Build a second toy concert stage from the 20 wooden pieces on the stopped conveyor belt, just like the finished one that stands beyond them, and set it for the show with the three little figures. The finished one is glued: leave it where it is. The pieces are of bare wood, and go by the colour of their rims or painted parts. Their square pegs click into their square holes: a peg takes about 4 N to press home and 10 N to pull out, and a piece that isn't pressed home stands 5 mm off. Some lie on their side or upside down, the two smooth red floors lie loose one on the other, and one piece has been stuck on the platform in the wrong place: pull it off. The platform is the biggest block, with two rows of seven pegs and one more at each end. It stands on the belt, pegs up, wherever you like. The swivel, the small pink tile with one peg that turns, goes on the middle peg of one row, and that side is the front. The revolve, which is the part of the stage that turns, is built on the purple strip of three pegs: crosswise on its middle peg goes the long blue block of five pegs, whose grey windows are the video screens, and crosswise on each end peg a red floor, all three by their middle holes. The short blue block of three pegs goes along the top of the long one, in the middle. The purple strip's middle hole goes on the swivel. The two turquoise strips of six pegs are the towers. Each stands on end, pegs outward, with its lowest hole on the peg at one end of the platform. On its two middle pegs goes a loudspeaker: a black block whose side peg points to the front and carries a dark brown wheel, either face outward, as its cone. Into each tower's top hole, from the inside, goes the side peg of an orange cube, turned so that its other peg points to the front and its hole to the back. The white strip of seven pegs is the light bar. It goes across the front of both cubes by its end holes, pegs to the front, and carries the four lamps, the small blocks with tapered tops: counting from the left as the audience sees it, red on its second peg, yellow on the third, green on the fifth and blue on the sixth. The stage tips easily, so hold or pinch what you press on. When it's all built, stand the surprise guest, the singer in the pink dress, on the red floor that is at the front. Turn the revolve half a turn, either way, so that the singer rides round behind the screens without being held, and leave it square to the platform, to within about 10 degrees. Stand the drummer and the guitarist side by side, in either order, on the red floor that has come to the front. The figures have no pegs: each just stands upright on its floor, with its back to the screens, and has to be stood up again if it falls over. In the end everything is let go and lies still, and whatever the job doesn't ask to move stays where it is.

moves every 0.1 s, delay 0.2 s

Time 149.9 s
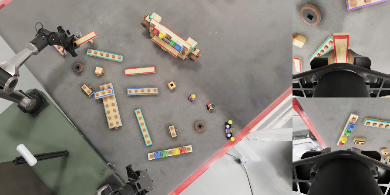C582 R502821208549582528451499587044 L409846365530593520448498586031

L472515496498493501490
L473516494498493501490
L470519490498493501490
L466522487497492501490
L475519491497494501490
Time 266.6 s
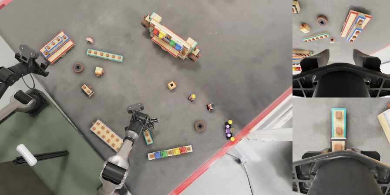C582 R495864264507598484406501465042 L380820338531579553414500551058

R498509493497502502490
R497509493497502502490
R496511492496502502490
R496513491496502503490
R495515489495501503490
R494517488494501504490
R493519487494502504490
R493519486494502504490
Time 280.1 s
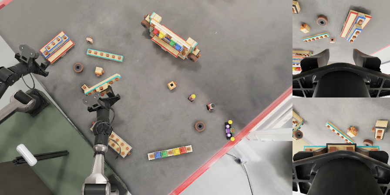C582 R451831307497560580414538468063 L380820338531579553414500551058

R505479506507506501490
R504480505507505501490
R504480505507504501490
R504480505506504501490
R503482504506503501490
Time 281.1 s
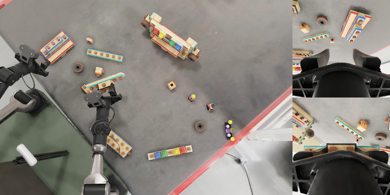C582 R453826309502554584411539478063 L380820338531579553414500551058

hold
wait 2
R505497503504502501490
R510494504506505502490
R509494505508504503490
R515496504509509504490
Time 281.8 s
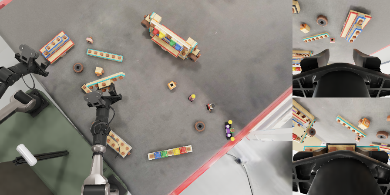C582 R454825310504551586410539481063 L380820338531579553414500551058

R523499503510515506490
R533506500509521505490
R538512496506525506490
R537523491503525505490
R536530486500525506490
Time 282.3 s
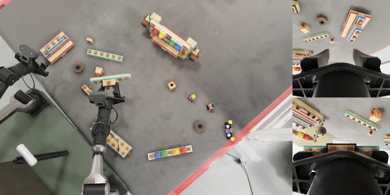C582 R461823311517542589405531503063 L380820338531579553414500551058

R532536483499525507490
R528540481498524508490
R524543479499523508490
R522544478500522509490
R515532484500515505490
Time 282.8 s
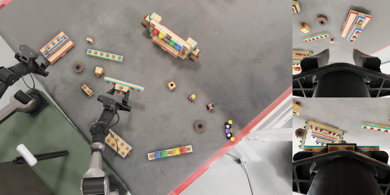C582 R473835304540545579409518536063 L380820338531579553414500551058

R514532484501514505490
R513535482501515505490
R511530484501512504490
R512533482501513504490
R512534482501513503490
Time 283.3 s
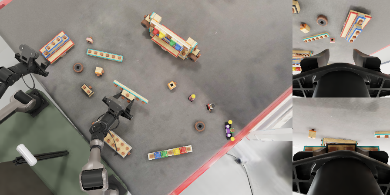C582 R477848297552549570418505557063 L380820338531579553414500551058

R511533482501513502490
R509531485500510500490
R508527488499506498490
R507523490499504497490
R506520491498502497490
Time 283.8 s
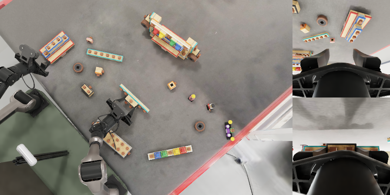C582 R480858293559551562429497570063 L380820338531579553414500551058

R505516493498501496490
R504511494498500495490
R504510495498499495490
R503511495498499495490
R504512495497498495490
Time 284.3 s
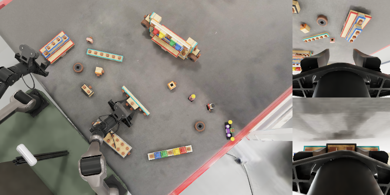C582 R481863291561552560432495573063 L380820338531579553414500551058

R504513495497498494490
R504511495497498494490
R504508495498499494490
R504505495498499495490
R504503495498499495490
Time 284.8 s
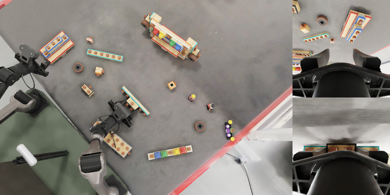C582 R480867291560552560431495573063 L380820338531579553414500551058

R504503495498499495490
R504503495498499495490
R504503495498499496490
R502502497498499497490
R501501498
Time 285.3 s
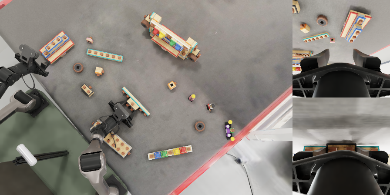C582 R481867290562551560431498572063 L380820338531579553414500551058

R501500499
hold
hold
hold
R500500500500500500515
R500500500500499500515
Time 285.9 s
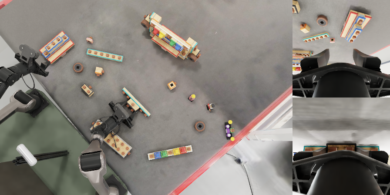C582 R481867290562550560430500572063 L380820338531579553414500551058

R500501500500499500510
R500502500
R498495497
R495488493
R489477489500501502500
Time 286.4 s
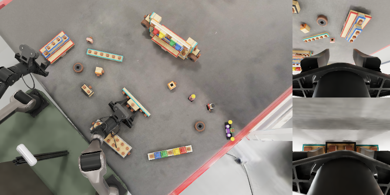C582 R481867290562550561429501571076 L380820338531579553414500551058

R484468488
R489465511504496508500
R496466535508491512500
R506466553510487515500
R511463561510485514500
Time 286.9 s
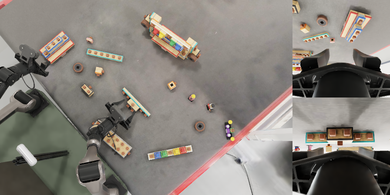C582 R479856291558550564429493570076 L380820338531579553414500551058

R518460559508483512500
R524458555507482510500
R529467541503484507500
R530476529500487505500
R530482520498489504500
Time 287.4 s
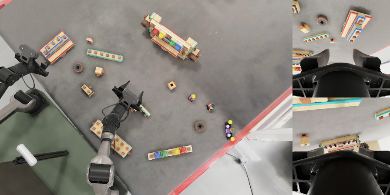C582 R489841314537549579420474554076 L380820338531579553414500551058

R520487513498492503500
R523488507497493503500
R529488504496493502500
R537487502495493502500
R528487501497495501500
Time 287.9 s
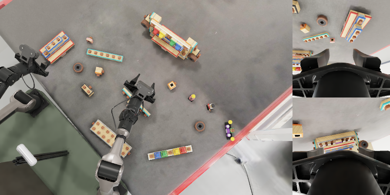C582 R501839320527555579415476546076 L380820338531579553414500551058

R526488497497494501500
R528489495497494502500
R534489493495494503500
R523488495497495503500
R521491490495496504500
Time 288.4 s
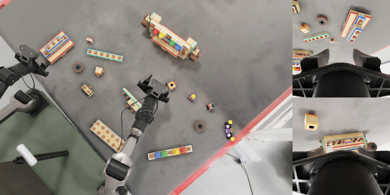C582 R517839318524561576412481543076 L380820338531579553414500551058

R522493486494497504500
R528495482493498505500
R520493487496499505500
R519493485496499505500
R519494482495499504500
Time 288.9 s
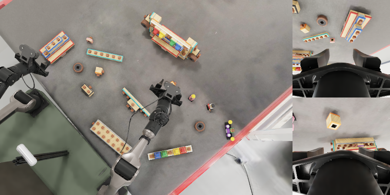C582 R530841312522569569410486542076 L380820338531579553414500551058

R525496477493500504500
R517493483496500504500
R516494481496501504500
R515495480496501505500
R515495479496501505500
